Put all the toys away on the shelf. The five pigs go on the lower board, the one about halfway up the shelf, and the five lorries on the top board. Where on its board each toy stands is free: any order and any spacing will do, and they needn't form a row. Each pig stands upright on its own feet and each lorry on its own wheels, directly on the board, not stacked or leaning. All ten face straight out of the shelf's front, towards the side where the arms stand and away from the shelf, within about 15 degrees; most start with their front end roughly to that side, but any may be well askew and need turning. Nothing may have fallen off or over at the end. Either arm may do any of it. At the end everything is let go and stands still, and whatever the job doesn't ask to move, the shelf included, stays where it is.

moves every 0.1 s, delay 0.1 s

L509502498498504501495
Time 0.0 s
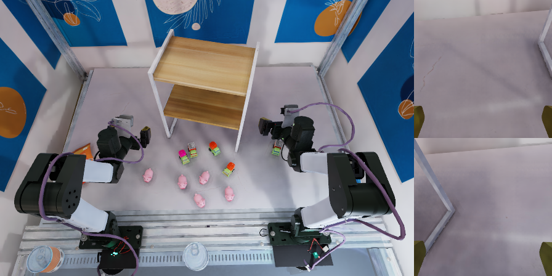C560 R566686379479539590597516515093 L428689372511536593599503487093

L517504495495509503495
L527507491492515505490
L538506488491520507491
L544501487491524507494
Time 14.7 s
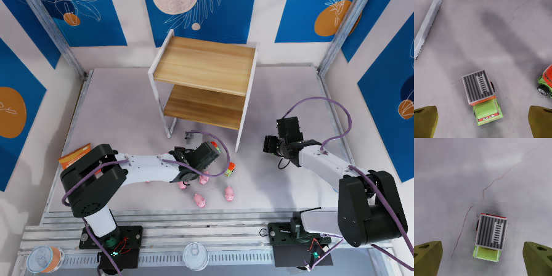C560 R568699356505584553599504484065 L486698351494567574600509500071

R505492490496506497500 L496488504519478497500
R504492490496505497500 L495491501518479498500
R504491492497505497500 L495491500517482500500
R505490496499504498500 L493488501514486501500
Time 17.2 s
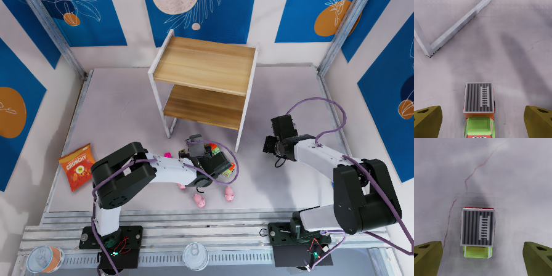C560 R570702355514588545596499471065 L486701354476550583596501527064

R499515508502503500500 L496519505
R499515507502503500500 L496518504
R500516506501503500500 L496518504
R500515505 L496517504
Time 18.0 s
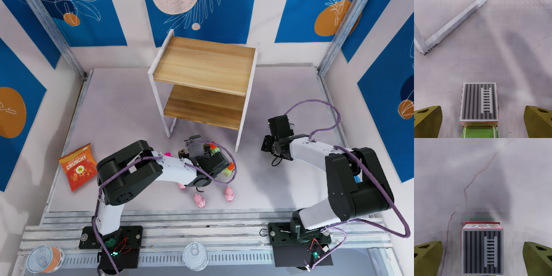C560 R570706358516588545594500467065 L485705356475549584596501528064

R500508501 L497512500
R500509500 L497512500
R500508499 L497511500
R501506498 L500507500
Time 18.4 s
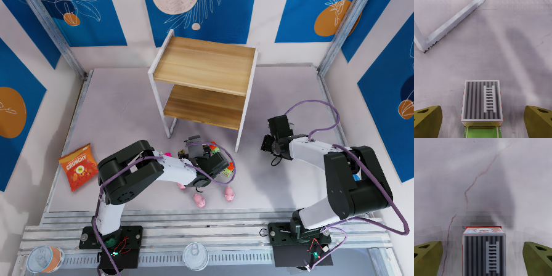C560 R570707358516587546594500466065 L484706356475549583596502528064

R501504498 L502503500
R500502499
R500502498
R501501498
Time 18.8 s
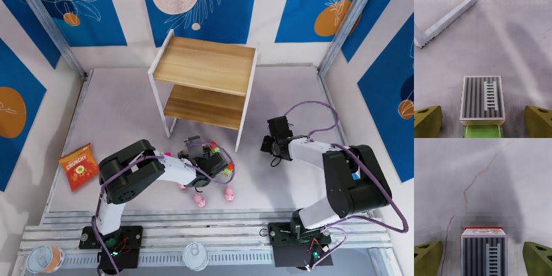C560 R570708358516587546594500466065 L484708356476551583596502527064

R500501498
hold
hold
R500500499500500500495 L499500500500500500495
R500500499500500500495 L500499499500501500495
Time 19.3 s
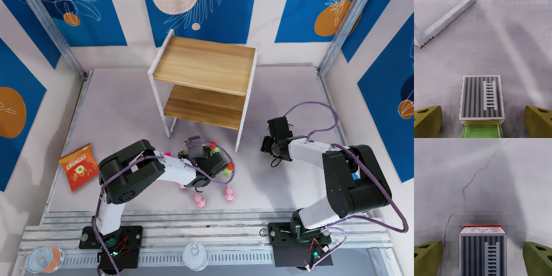C560 R570708358516587546594500466064 L484708356476551583596501527063

R500500500500500500490 L499500500500500500490
R500499500500500500490 L500499500500500500490
R500499500500500500490 L500498500501500500490
R500499500500500500490 L500499500501500500490
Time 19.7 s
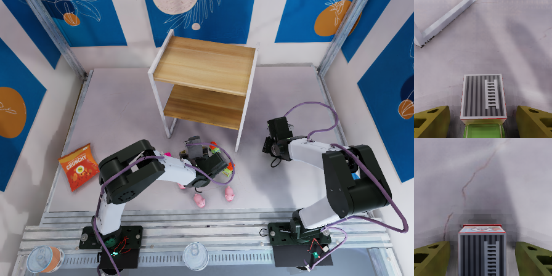C560 R570708358516587546594500466050 L484708355476551583596502527050

R500499500500500500490 L500499500501500500490
R500499500500500500490 L500499500500500500490
R500499500500500500490 L500499500500500500490
R500499500500500500490 L500499500500500500490
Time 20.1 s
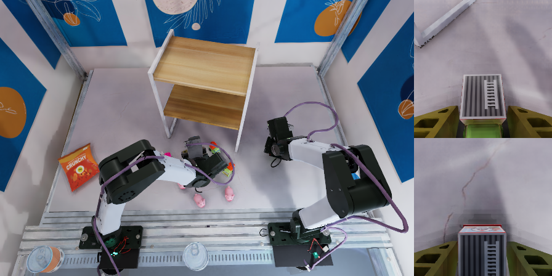C560 R570708358516587546594500466035 L484708356476551583596502527035

R500499500500500500490 L500499500500500500490
R500500500500500500490 L500499500500500500490
R500499500500500500495 L500499500500500500495
R500500500500500500495 L500499500500500500495
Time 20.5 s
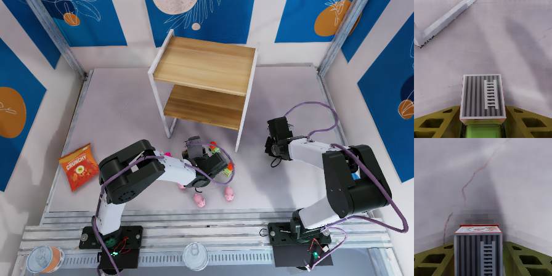C560 R570708358516587546594500466031 L484708356476551583596502527031

R500492499500500500495 L500491499500500500495
R499484498500500500505 L501484497500500500505
R497472493 L502472492
R496461491 L505460488
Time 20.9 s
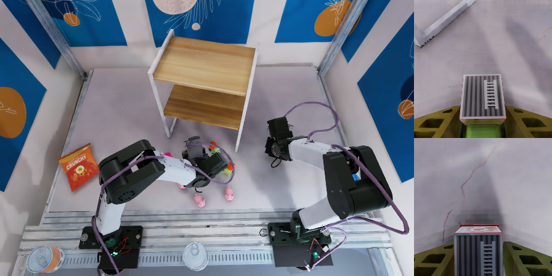C560 R570707357516588545594499467031 L484708355476551582596503527031

R494460490 L506448489501500498500
R494465487 L510441490501501498500
R495476485497501499500 L508445493501501498500
R495484485497501499500 L505446495500502499500
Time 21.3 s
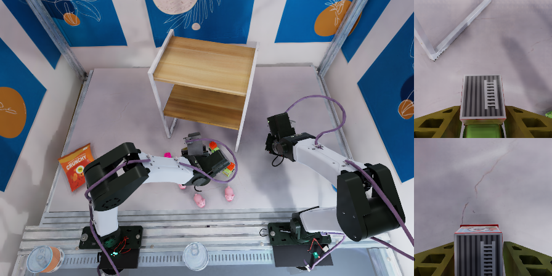C560 R567697354515586548595501468031 L485696353477552583597502525031

R495487488 L502447496499504500500
R494488491 L503447497499505501500
R493490493 L504444499498506501500
R492491495 L505443501498507501500
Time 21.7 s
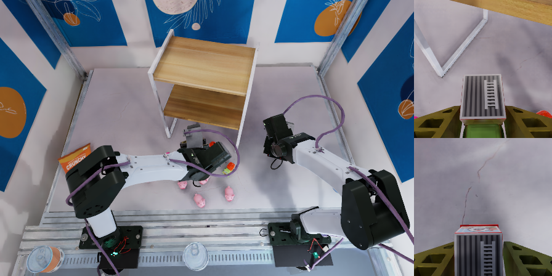C560 R565695350516588546595499468031 L486682353479552583597502523031

R492491496 L503446501497508501500
R491492496 L501446500497509501500
R491493496 L499445501497509501500
R492494497 L497445502497509500500
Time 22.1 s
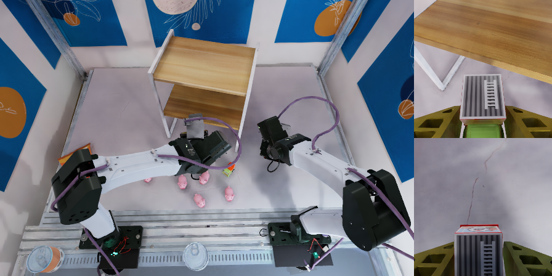C560 R561695348516588545595499469031 L488669353485553583599503516031

R492495497 L497444502498510500500
R492497496 L496443500498510500500
R492498495 L496445499498510500500
R493499494499501499500 L495444499499511499500
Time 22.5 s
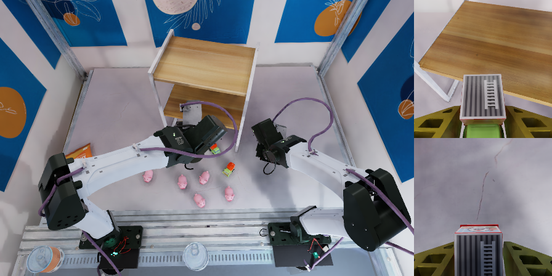C560 R557695347515587547595500469031 L487655355491554583600504508031

R493501494 L493444499499512499500
R493502494 L493445498499512498500
R492503494 L493442498500512498500
R493504493 L494441498501513497500
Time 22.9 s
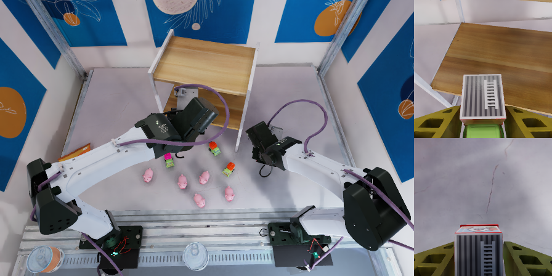C560 R554695346514587547595501469031 L486641356499555583600505499031

R493504494 L493444497501513497500
R497502496 L494458496501510497500
R498502496 L495462496502510497500
R499502496 L497466496502509497500
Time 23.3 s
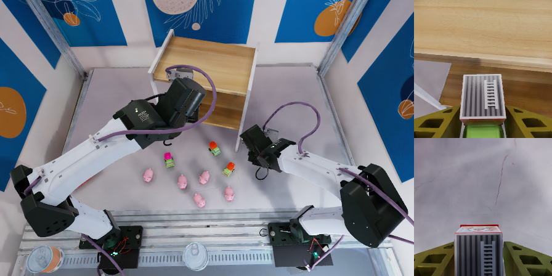C560 R551696344514587547595501469031 L484629357506555583599504490031

R497502496 L497463498502509497500
R498502496 L497461498503508495500
R499502497 L498465498503507495500
R500501498 L498471497503506496500
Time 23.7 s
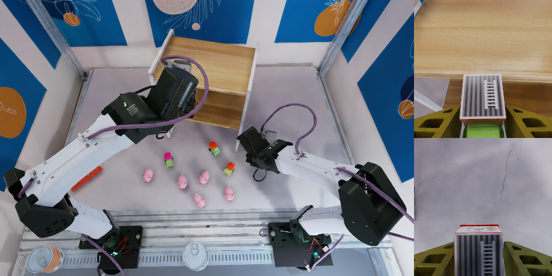C560 R549697343514587547595502469031 L483623358511554583599505484031

R501501498 L498473496503506496500
R501500498499500498500 L499473497503506495500
R500500498 L498472497503505495500
R500501498 L498470497503505494500
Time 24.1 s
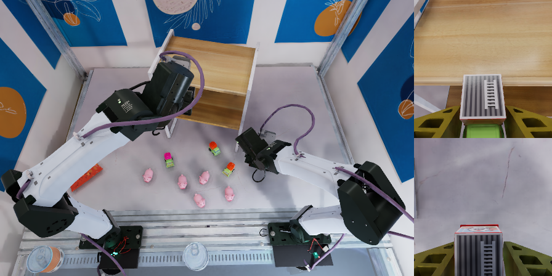C560 R548697343514587547595502469031 L483621359514554583598506480031

R501501498 L499472496503504494500
R503501498 L500477496503504495500
R503501498498501497500 L500481496502503495500
R503501498498501497500 L500482496502503495500
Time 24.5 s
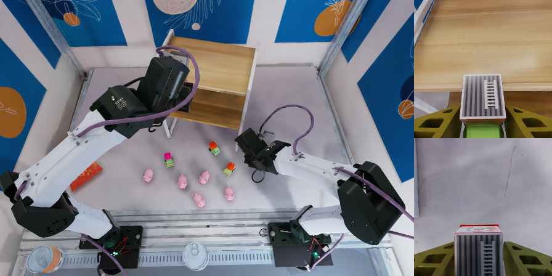C560 R547697342514587548595502469031 L482618359516554583598505478031

R503501499498501497500 L500482496502502495500
R503500500 L500481497503502495500
R501498501 L500483497503502495500
R500497501 L499489497502501497500
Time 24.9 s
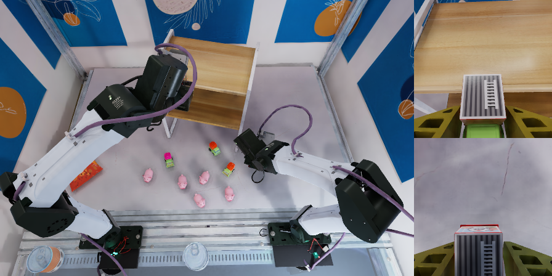C560 R548698342516587546595500469031 L482616358518553583597503477031

L499492498501501497500
L499493499
L499496500
hold
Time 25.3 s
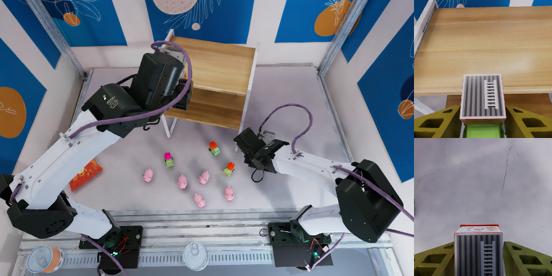C560 R548697342516587546595499468031 L482614358520552583597501476031

hold
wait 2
R501505500 L501501507
R501510500 L501502513
R501512500 L503503521
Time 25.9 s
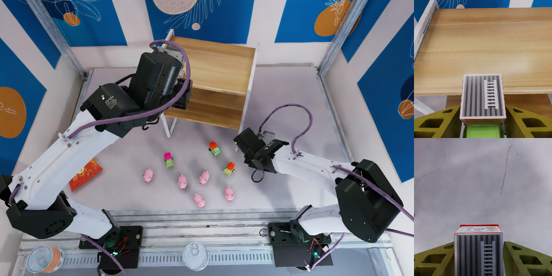C560 R548697342516587546595499468031 L481614358520552583597501476031

R502514499 L507504527
R502515499 L514508534
R502515500 L519513540
R501516501 L521515544
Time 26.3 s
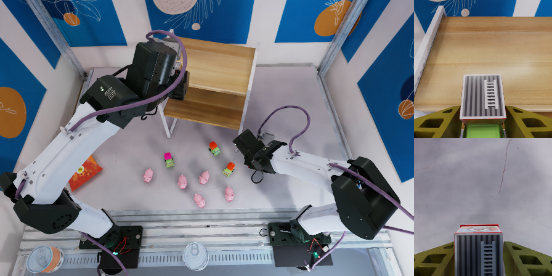C560 R549700342517588545595497468031 L480613365519551584598500478031

R501516501 L521513546
R500513501502499502500 L518509534
R500511501502499502500 L517508531
R499509502502499502500 L516508529
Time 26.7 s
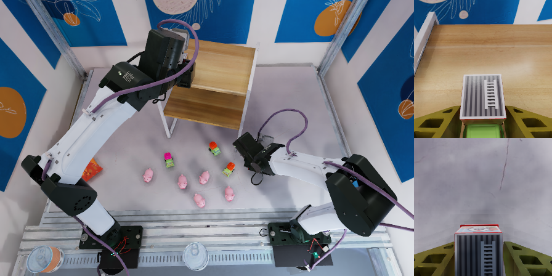C560 R549703341517588545595497468031 L483616376519553583597501478031

R500509501 L516508532
R500508500 L514512527
R501508499 L513515523
R501508500 L513515519
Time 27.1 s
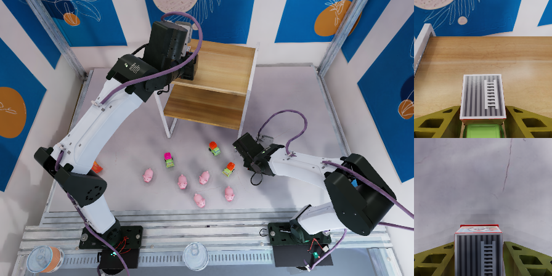C560 R548704342517587545595498468031 L485615382519552583597500478031

R501508499 L512513520
R501508499 L511513520
R501508499 L511514519
R501508499 L511514519
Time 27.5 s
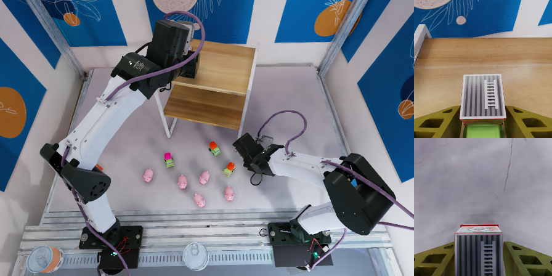C560 R548704342517587546595499468031 L486617385519552583597501477031

R502508499 L512513518
R501507499 L512512518
R500503501 L511512515
R499501502 L509511513
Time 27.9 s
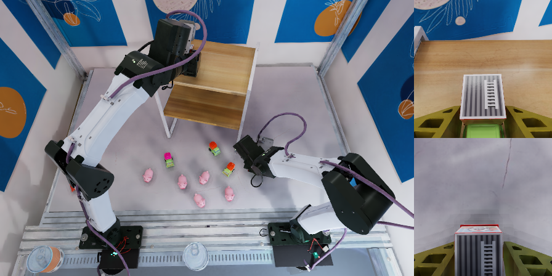C560 R549706341516587546595499468031 L487618388519552583597501477031

L509511511
L508511511
L509511511
R501501498 L509511511
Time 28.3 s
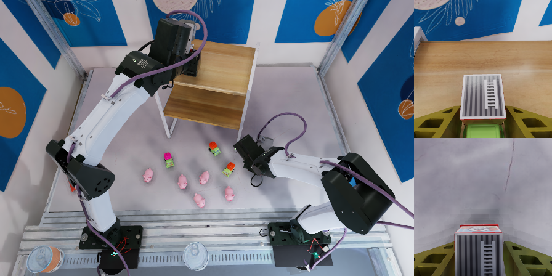C560 R549706342516587547595500469031 L487618388520552583597500477031

R500501498 L507510509
R500501498 L505507506
L502501502
L500497500
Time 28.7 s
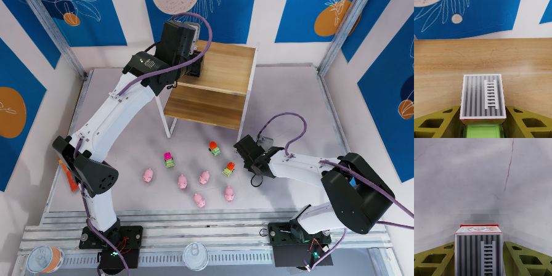C560 R549706342516587547595499469031 L489621391520552583597501476031

hold
hold
hold
R500501499500500500534 L499499499501500500533
